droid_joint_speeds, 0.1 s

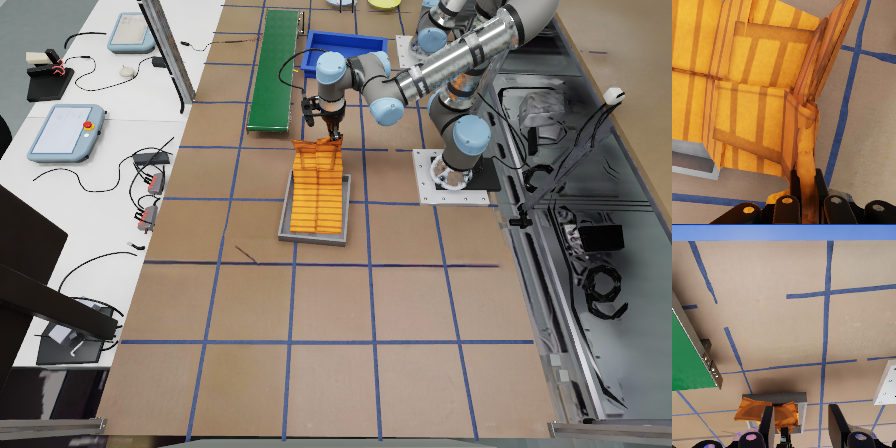R joints 81 -107 112 -90 -53 85, 394 -132 330, 0 62 -79, -100 6 5, 40. L joints -74 -88 -120 -66 83 4, 441 324 159, -2 -16 -99, 22 -96 15, 12. Camera 469 1155 1027, -4 -49 -87, -100 1 4

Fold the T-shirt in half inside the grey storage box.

[0.00, 0.00, 0.00, 0.00, 0.00, 0.00, 0.55, 0.39, 0.01, 0.18, -0.37, -0.18, 0.45, 1.00]
